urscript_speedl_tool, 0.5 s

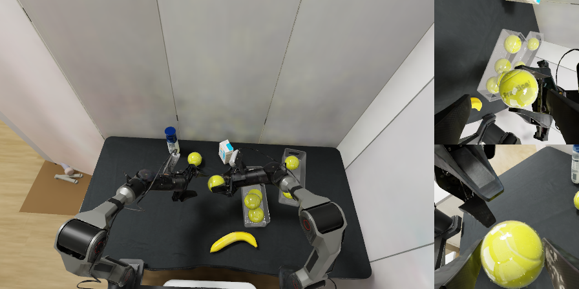R 20 877 403, -88 47 3, 25 42 87, 64. L -47 862 395, 78 58 24, 44 -78 46, 92. Camera 1060, 2 83 55, 100 -2 0

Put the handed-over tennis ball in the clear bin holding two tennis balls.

speedl(in_tool([-0.037, 0.061, -0.105, -0.22, -0.21, -0.14]), a=5) # right
rq_move(130) # right
speedl(in_tool([0.064, 0.003, -0.013, 0.24, 0.14, 0.15]), a=5) # left
rq_move(19) # left
